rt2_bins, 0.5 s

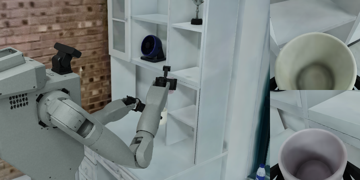R 789 -11 505, 79 53 -30, 55 -84 -3, 80. L 772 37 282, 74 -50 -45, -56 -83 0, 82. Base. Camera -556 -1277 1133, 61 71 -34, 76 -65 0

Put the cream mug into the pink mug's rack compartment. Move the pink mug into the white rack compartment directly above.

0 135 112 204 124 128 92 96 148 60 170 123 127 146 95 128 128 128
